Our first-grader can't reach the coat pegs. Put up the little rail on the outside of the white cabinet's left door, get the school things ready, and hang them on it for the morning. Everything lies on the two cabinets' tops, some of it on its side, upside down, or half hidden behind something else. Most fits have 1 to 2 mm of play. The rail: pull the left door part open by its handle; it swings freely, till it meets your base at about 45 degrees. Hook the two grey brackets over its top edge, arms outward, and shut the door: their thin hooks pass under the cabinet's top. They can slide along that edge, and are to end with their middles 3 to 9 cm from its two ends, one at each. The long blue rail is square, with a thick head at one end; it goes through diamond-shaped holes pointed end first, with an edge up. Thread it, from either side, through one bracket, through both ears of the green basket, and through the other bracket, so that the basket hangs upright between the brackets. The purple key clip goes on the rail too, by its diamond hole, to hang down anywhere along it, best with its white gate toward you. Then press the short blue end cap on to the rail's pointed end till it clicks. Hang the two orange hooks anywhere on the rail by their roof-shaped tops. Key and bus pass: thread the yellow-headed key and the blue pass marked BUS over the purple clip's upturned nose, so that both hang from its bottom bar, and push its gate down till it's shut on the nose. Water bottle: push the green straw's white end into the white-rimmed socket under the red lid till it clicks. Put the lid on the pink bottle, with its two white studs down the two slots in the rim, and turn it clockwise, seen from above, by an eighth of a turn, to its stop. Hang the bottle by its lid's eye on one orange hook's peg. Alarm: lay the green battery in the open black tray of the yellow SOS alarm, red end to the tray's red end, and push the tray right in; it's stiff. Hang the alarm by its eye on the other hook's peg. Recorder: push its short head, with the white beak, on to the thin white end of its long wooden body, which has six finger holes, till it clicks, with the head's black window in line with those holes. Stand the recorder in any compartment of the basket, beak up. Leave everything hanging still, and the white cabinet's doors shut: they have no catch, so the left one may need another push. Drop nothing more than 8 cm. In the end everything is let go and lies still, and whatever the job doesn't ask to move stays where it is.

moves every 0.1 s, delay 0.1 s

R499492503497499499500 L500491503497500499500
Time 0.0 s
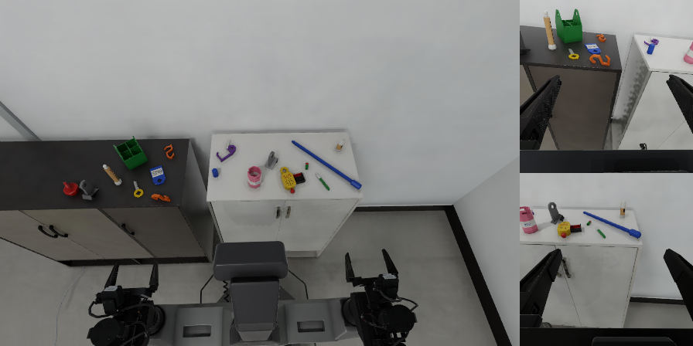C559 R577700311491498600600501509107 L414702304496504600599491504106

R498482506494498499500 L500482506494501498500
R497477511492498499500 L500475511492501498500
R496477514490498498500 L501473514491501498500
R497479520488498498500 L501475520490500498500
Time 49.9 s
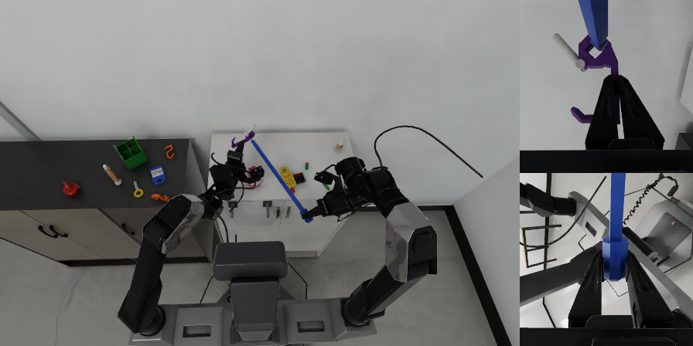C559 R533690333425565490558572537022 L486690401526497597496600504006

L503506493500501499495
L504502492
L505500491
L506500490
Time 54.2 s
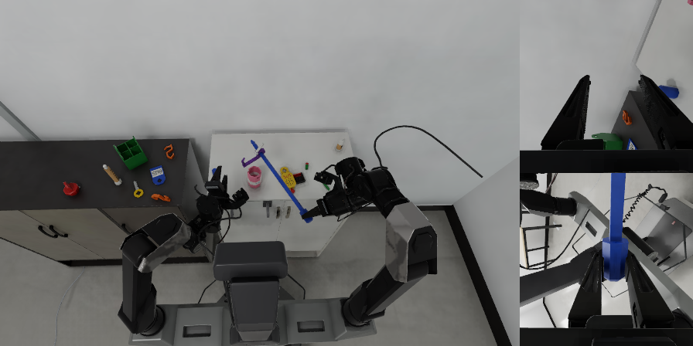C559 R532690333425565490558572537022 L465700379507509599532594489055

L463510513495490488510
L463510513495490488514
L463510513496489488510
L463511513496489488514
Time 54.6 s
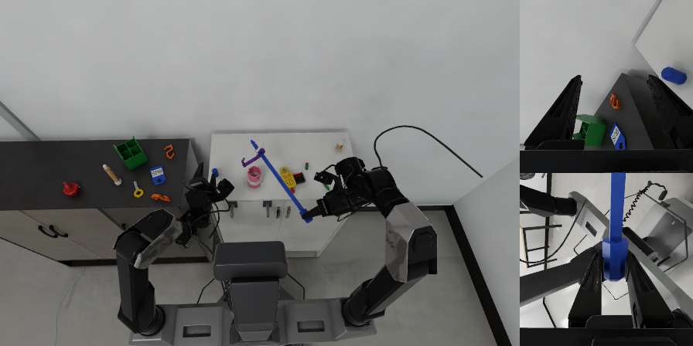C559 R532690333425565490558572537022 L451703384495514599551586490072

L464512513496488488510
L464512513497488487515
L464510513498488487510
L463511514499488487513
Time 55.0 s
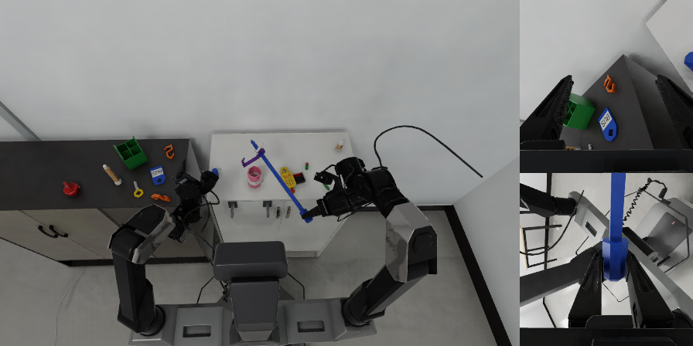C559 R532690333425565490558572537022 L438707388483518597567574497089

L463511514499488487508
L464511513500488487511
L464511513500488487507
L464511513501488487500
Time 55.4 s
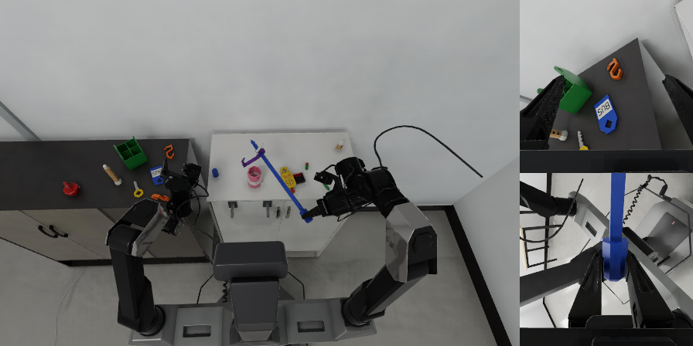C559 R532690333425565490558572537022 L426710391473521594578562508101

L463511513501487487500
L463511513502487487500
L464511513502488487500
L463512513503488487500
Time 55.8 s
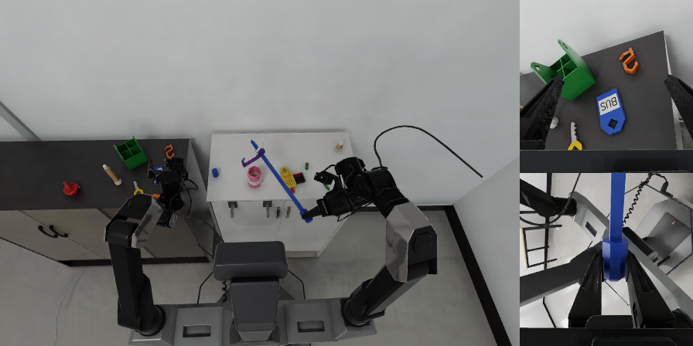C559 R532690333425565490558572537022 L411713396461524589586543526101

L463511513503488487500
L463511513504488487500
L464511513505488487500
L464512513505488487500
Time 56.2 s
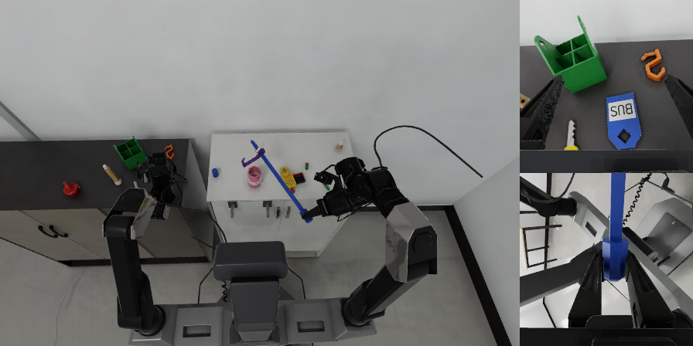C559 R532690333425565490558572537022 L399716400453525585588526541101

L464512512505488487500
L476507508503492493500
L479506507503494494500
L479507508505494493500
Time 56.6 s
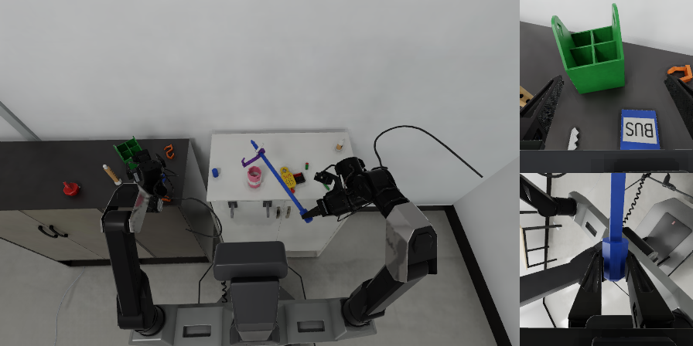C559 R532690333425565490558572537022 L388719403447527580584510553101

L477508508504493493500
L484507505502495496500
L489504506501497498500
L490504507501498498500
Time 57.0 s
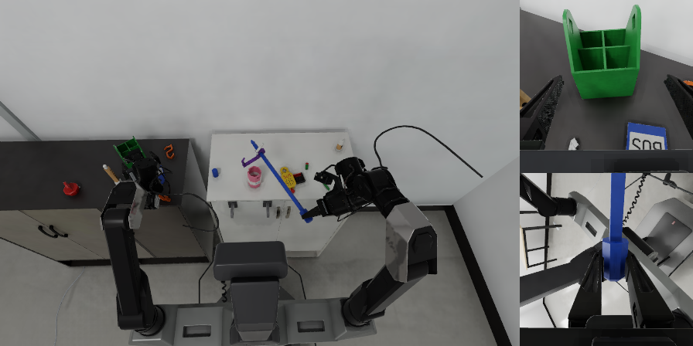C559 R532690333425565490558572537022 L383721405444526578582505557101

L489506507
L490505506501498498500
L491505506
L492504506
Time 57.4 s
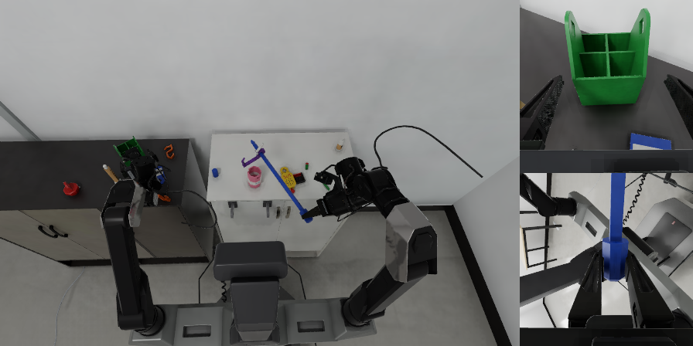C559 R532690333425565490558572537022 L380722407443526578581502558101

L492505505500499498500
L493504504
L494503502
L496503501
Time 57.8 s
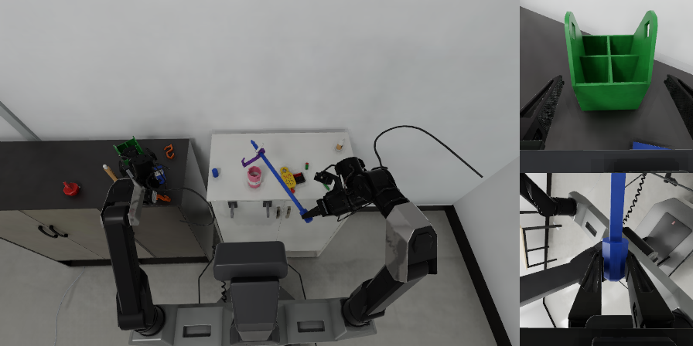C559 R532690333425565490558572537022 L379722409443527578581501559101

L497503500
L498503500
L498502500
L498502500
L498502500
L498501500
hold
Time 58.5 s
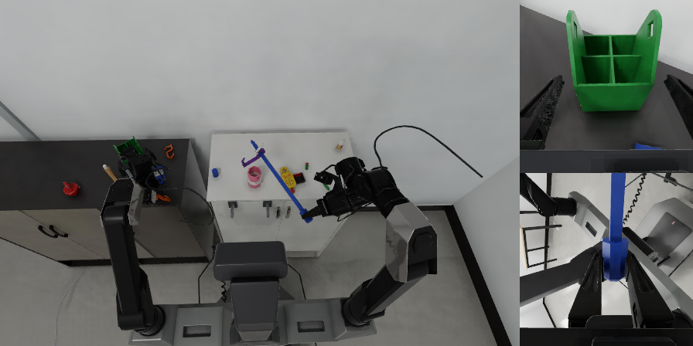C559 R532690333425565490558572537022 L378723409443527577581501559101

hold
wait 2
L494504510501499500500
L488508519
L486509519
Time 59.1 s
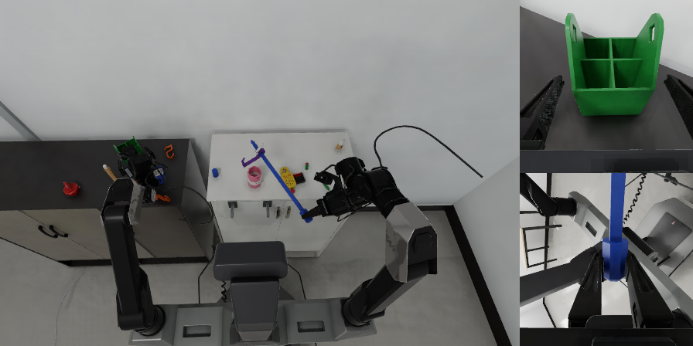C559 R532690333425565490558572537022 L375725413442527577580500560101

L488507515
L491503513
L492503513
L495503508500500501460
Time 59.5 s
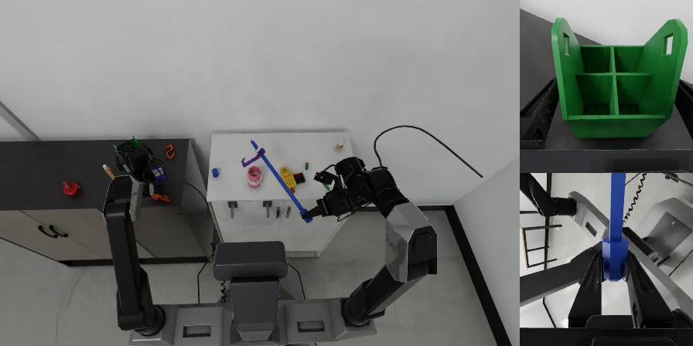C559 R532690333425565490558572537022 L372726418442527577580500560101

L497502503500500501460
L500500500500500500460
L500500500500500500460
L500499500500500500460
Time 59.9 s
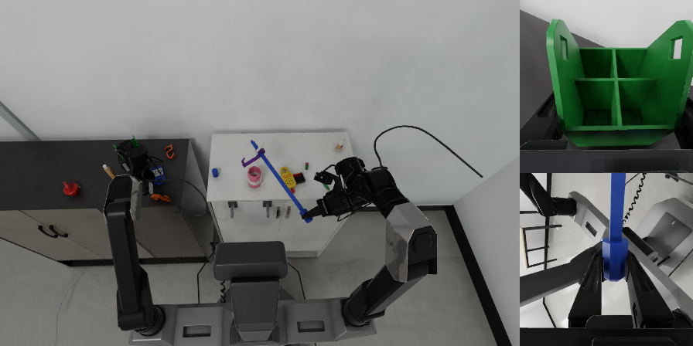C559 R532690333425565490558572537022 L371727418442527577580500560080

L500499500500500500460
L500487499
L501475498
L501467497
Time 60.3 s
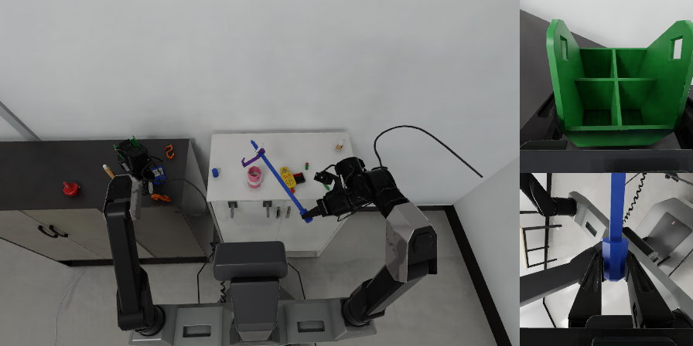C559 R532690333425565490558572537022 L371726417442530576580502560080

L501460498504500501490
L500470500504500501490
L500484500
L500494500
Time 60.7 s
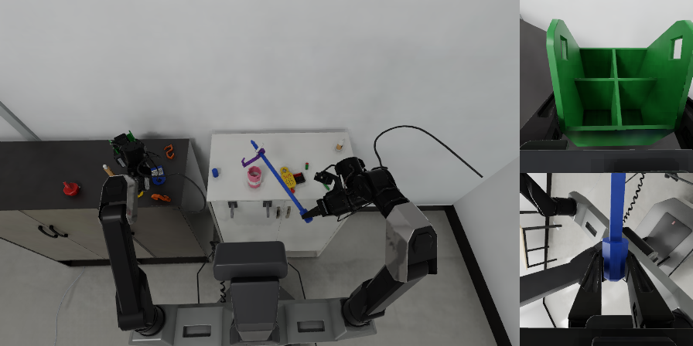C559 R532690333425565490558572537022 L371717417442528577580500560080

L500495500
L500495500
L500495500
L500495500
L500495500
L500497501
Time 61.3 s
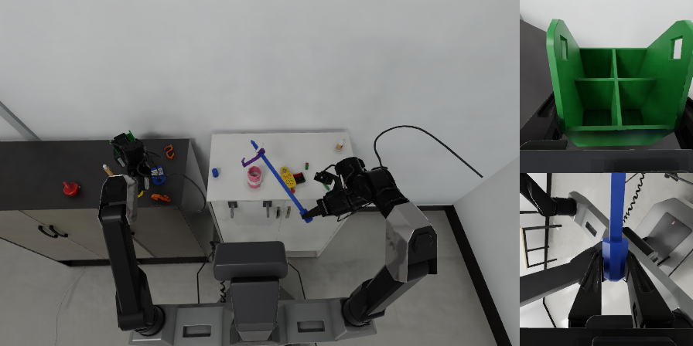C559 R532690333425565490558572537022 L371716417442527577580500560080

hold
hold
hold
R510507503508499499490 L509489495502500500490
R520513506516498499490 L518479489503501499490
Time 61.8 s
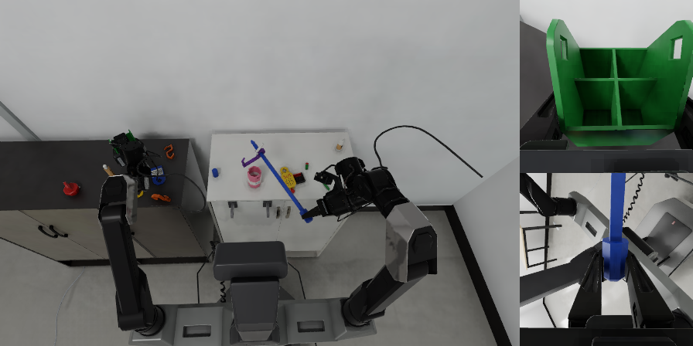C559 R534692334425566493557569544022 L372714416442526577580500560080

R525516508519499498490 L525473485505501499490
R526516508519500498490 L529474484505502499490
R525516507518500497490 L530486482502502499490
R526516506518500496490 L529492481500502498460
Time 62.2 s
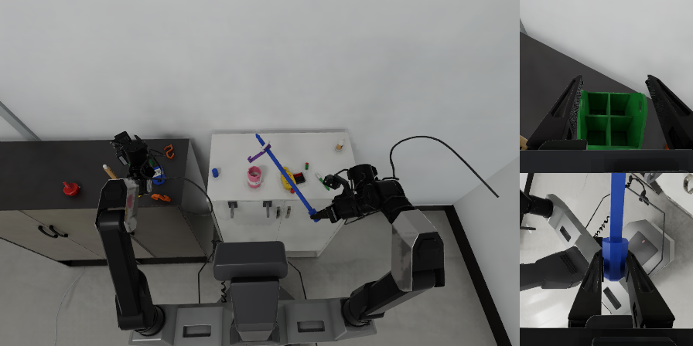C559 R542698337426567507557556560022 L381703411443520580581495559045

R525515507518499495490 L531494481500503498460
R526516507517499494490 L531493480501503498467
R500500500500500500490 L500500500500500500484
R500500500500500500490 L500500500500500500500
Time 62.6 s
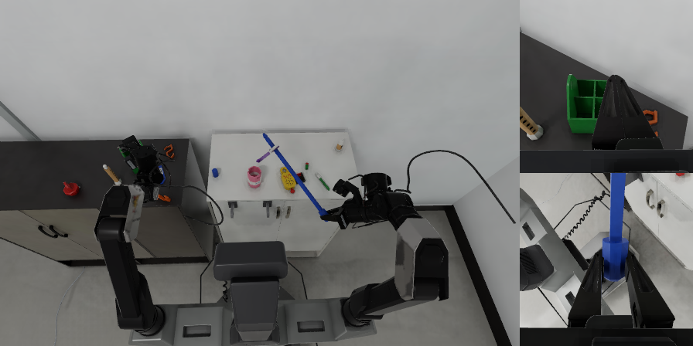C559 R549703339429568518559544568022 L391698406446518582582491556000

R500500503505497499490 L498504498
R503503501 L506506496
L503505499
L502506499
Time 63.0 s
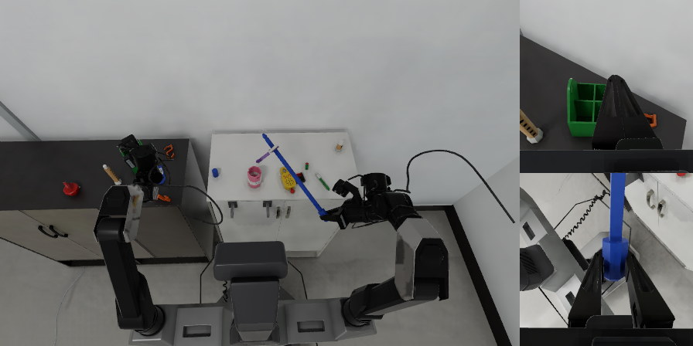C559 R549703339429568518557540572022 L389698406445517582582491557000

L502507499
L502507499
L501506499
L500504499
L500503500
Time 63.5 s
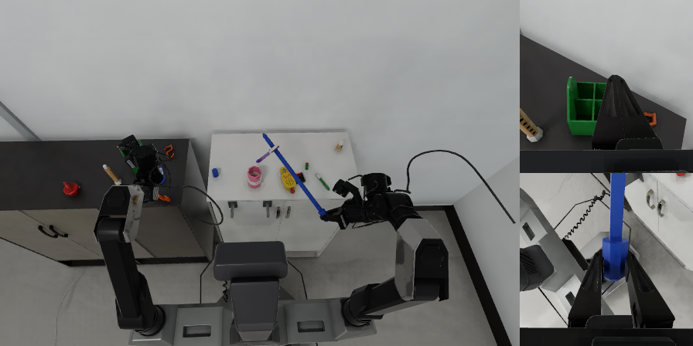C559 R549703339429568519557540572022 L389698406445518582582492557000

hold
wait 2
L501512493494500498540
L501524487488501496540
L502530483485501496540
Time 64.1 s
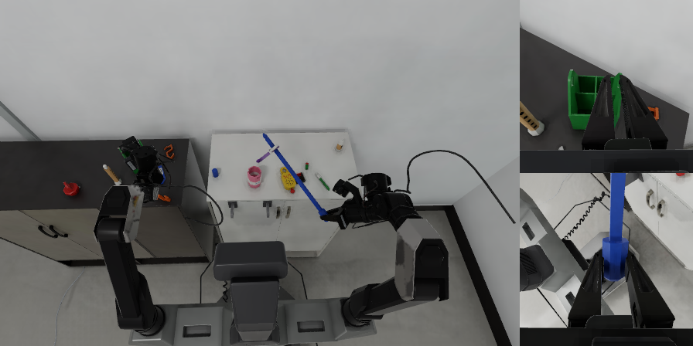C559 R549703339429568519557540572022 L390706403446529579582495558036

L501526484486501496540
L501516490491501497540
L500514492493500497540
L500515492493500497530
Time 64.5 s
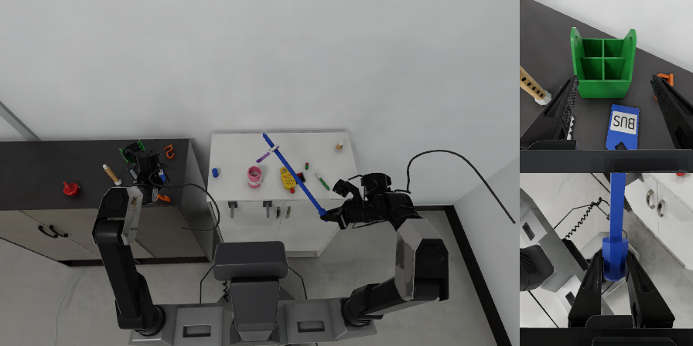C559 R549703339429568519557540572022 L391714399449542575582499557092

L500516492492500497515
L500511495494500498505
L497508500497500499500
L496506504499500499500
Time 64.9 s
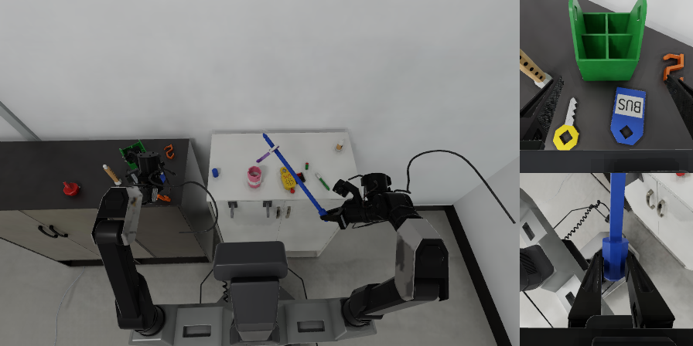C559 R549703339429568519557540572022 L391718397450549572582501557102

L495507504
L495507504498500499500
L495506504
L495505504
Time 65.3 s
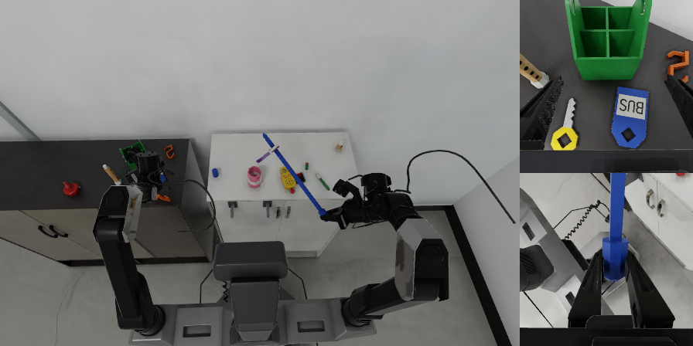C559 R549703339429568519557540572022 L390721398451551570582501557102

L496505503499500500500
L497502503
L498500502
L498499501
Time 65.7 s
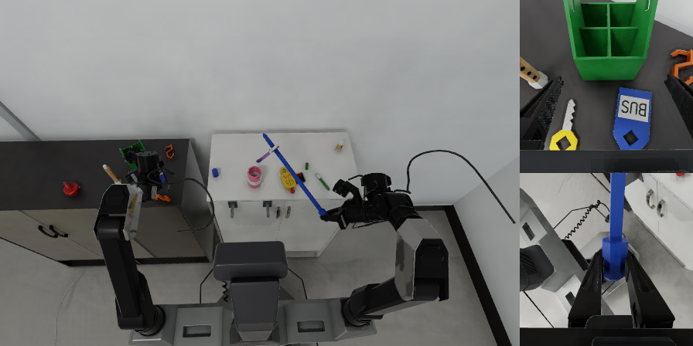C559 R549703339429568519557540572022 L390722398451552570582501557102

L498499501
L498500501
L498500501
hold
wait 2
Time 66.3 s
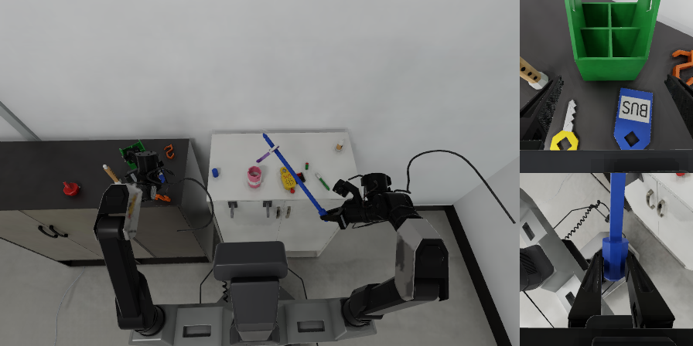C559 R549703339429568519557540572022 L389722399451552570582501557102

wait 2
L493504510
L486507520501500500500
L485510520
L488510516
L492509513
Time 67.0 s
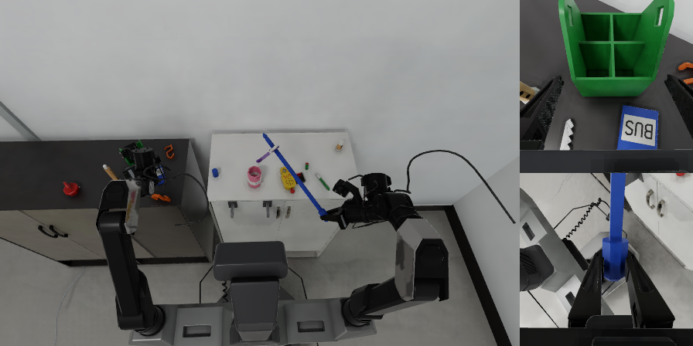C559 R549703339429568519557540572022 L384725405451551570582500557102

L492508512
L495505507500500500460
L498502503500500500460
L500500500500500501460
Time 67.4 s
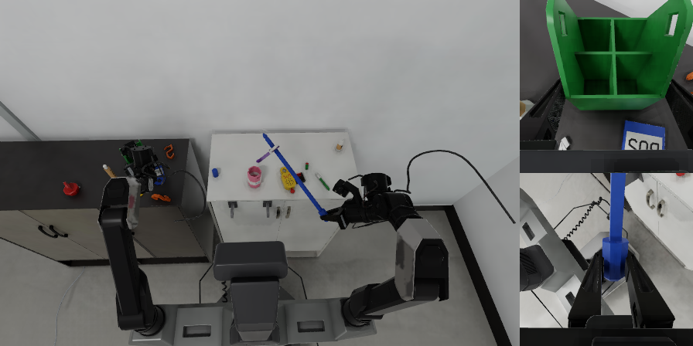C559 R549703339429568519557540572022 L382728408451551570582500557080

L500499500500500501460
L501500500500500500460
L501500500500500500460
L501487499
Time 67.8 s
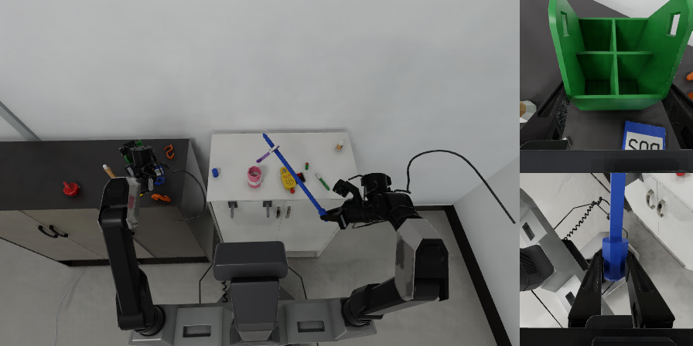C559 R549703339429568519557540572022 L382728408451551570582501557080

L501475498
L501467497
L501460500504500500490
L501471501504500500490
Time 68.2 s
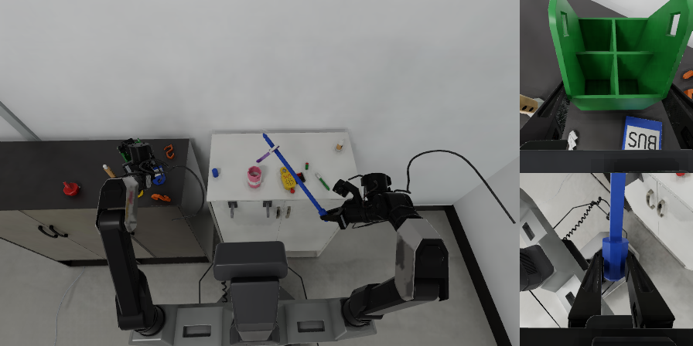C559 R549703339429568519557540572022 L382719407451553569582501557080

L501484502
L500494501
L500495501
L500494502
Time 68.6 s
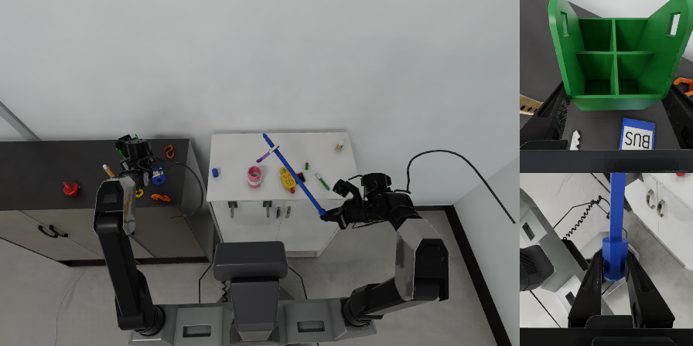C559 R549703339429568519557540572022 L382718407451552570582501557080

L500494502
L500495501
L500497500
L500497500
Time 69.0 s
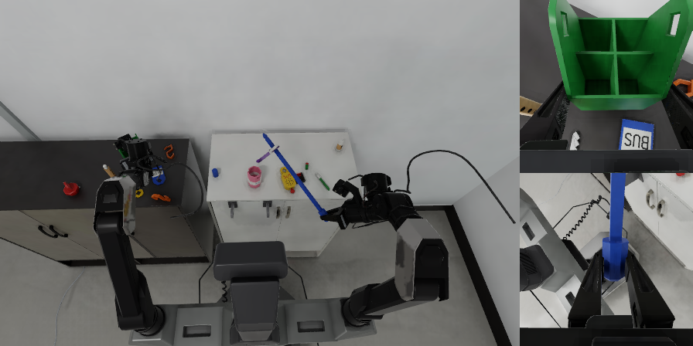C559 R549703339429568519557540572022 L382717407451552570582501557080

L500498500
hold
hold
hold
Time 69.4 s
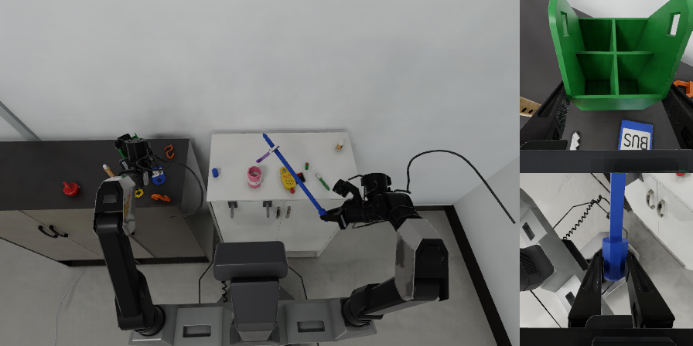C559 R549703339429568519557540572022 L382717407451551570582501557080

R510507503508498497490 L509490495502501500490
R520513507515497494490 L517479490504501499490
R526518507516499492490 L524472486505501499490
R527518507516499491490 L526473484505501499490
R527518507515498491490 L527480482504502498490
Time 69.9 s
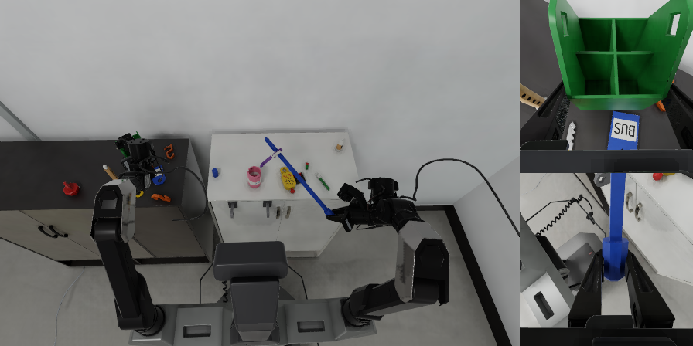C559 R558709343435568533555513582022 L391707402452547574583496556080

R526518507514497490490 L528484482503503498490
R526520507514497489490 L529486482503503498490
R526520507513497489490 L530487481503502498490
R527521507512497489490 L531489481503503498490
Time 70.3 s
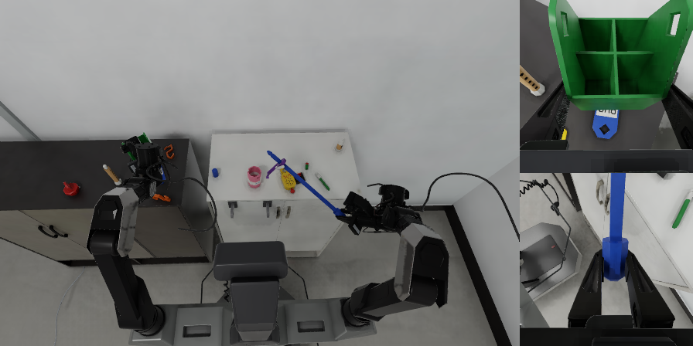C559 R568716347443569545549486586022 L402701395456545578584491553080

R527521508512496489490 L531490481502504498490
R527522507511496488490 L531492480502504498490
R526522507510496488490 L531493479502504498490
R526522506509495487490 L532495479502504497490
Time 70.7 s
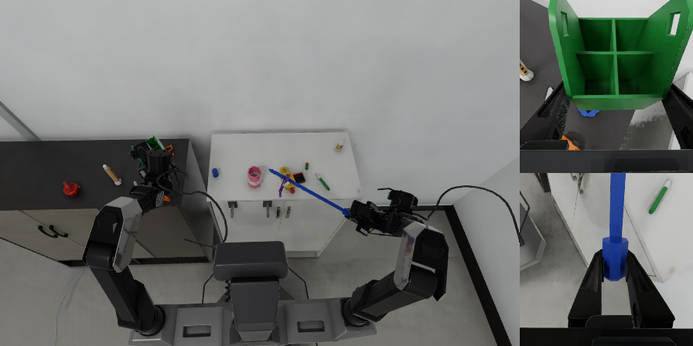C559 R577722350450568553540464584022 L412698389460543581586487549080

R526522506508495487490 L531495480502505497490
R526522506508495487490 L531496480502505498490
R526522506508494487490 L531497479502505498490
R525523506507494487490 L533498479501506497490
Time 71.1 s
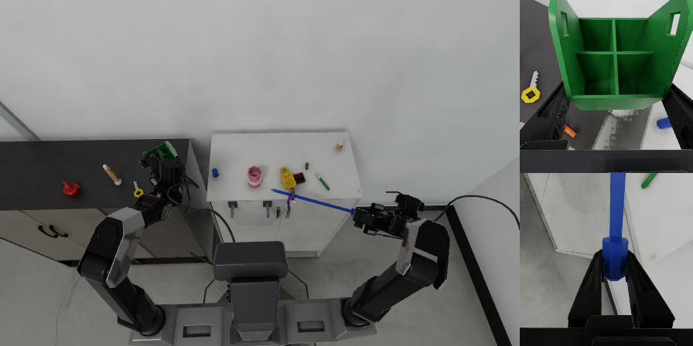C559 R587729354458569560522444580022 L424696382467542584588483543080

R524524506506494487490 L532499479501506497490
R521526508506494487490 L531499479501506498490
R519527510506493487490 L531501479501506498490
R504528513503495492490 L532501480501507497490
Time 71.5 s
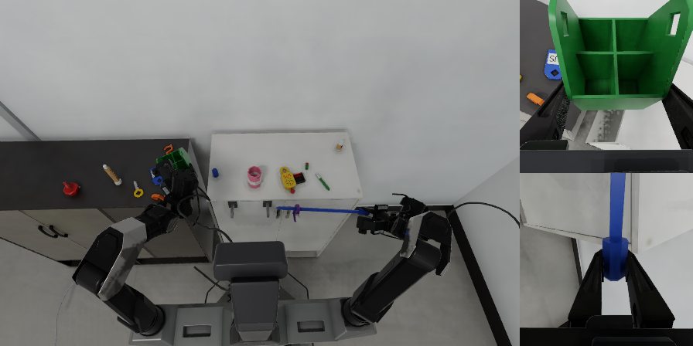C559 R596738360467568566499430572022 L438696373476541588591478535080

R490529516499498497490 L533501480501507497490
R486520510 L532502479501506498490
R490511502 L532503479500507498490
R496504499 L532505479500507498490
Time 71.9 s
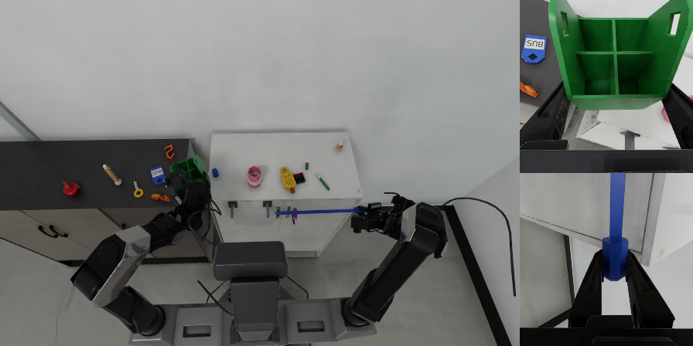C559 R594743363468569565496431572022 L451696366486541590593473527080

R499502499 L531506479500507499490
R499502499 L531508479500507499490
R499502499 L531509479499507499490
L531511480499507500490
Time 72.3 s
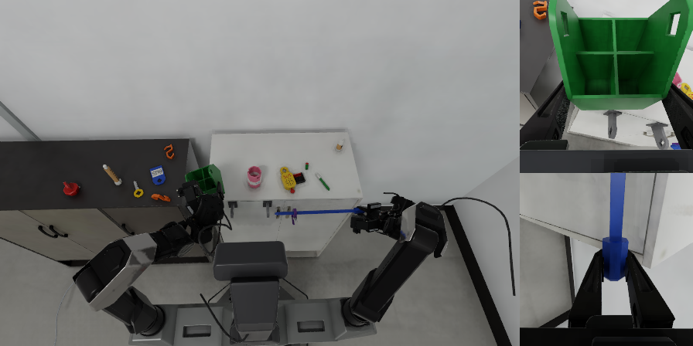C559 R594743363468569564496431572022 L463698359495540591594470518080

L531513480499507501490
L531515480499506501490
L530516480498506501490
L529519481498506503490
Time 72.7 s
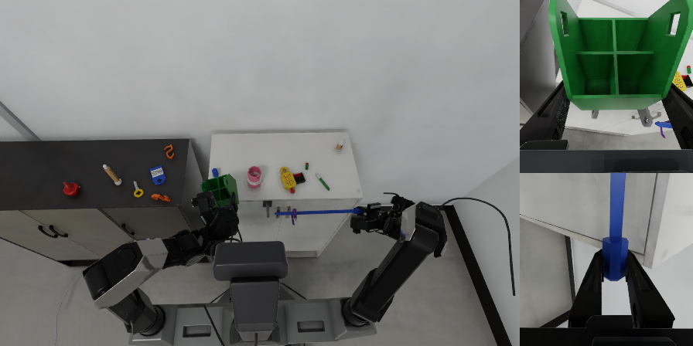C559 R594744363467569564497431572022 L473701353502541591595470512080

L527521482498505504490
L526524483498504504490
L524527484498504505490
L520532487497504507490
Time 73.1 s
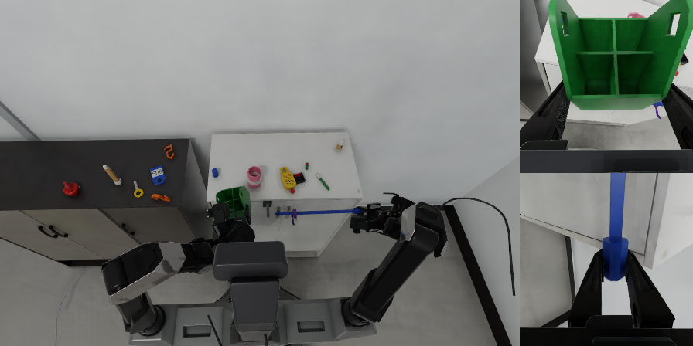C559 R594744363467569564497431573022 L484711346506544590597475506080

L517534489497503508490
L513535491497502509490
L512536491497502509490
L510537493497501509490
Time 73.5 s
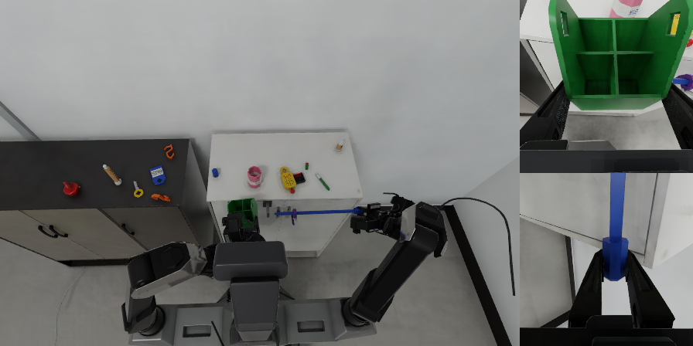C559 R594744363467569564497431573022 L489724343504549587599485504080

L510538494498501510490
L509538497498501510490
L509538498498501509490
L506524499499501505490
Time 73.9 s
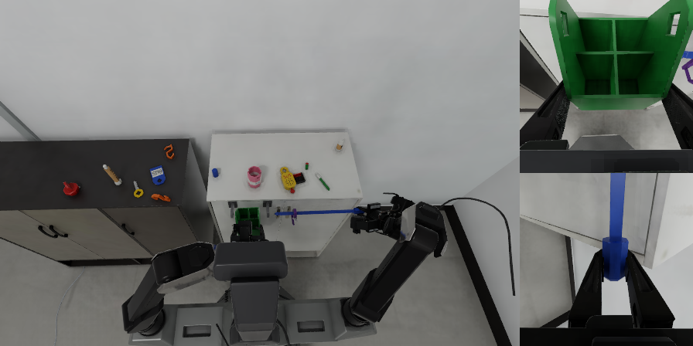C559 R594744363467569564497431573022 L492737342499552586600496503080

L504519505499501504490
L504518511499500503490
L503521512499500503490
L499515508499499503490
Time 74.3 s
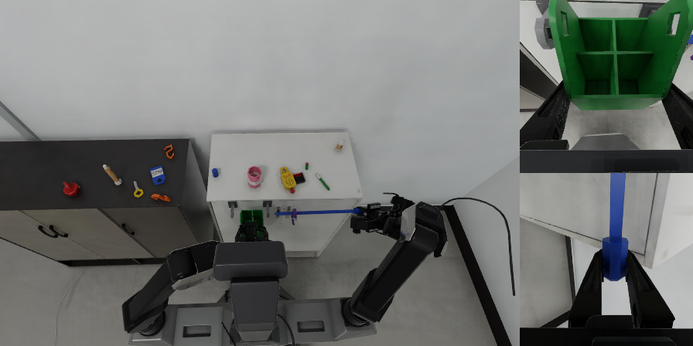C559 R594744363467569564497431573022 L494743345499553585600499502080

L499509508
L500505510
L499506512
L498505510
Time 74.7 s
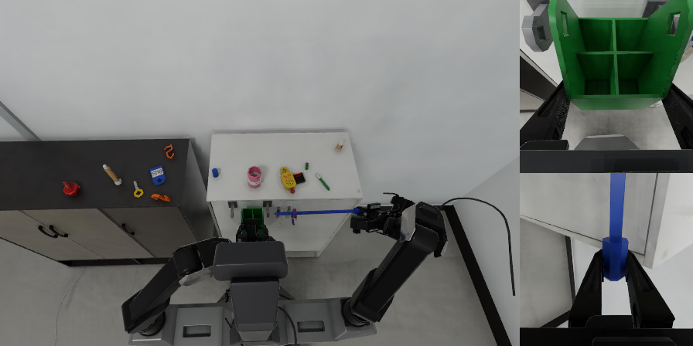C559 R594744363467569564497431573022 L494745348499553585600499502080

L499505508
L499504508
L499505508
L499505507
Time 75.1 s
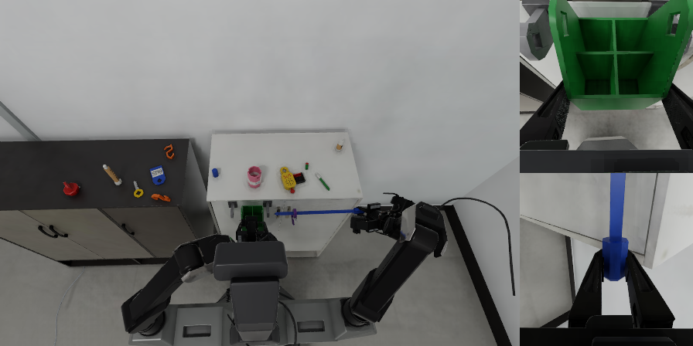C559 R594744363467569564497431573022 L494746351499553585600499502080

L499504504
L499503502
L499502501
L499502501
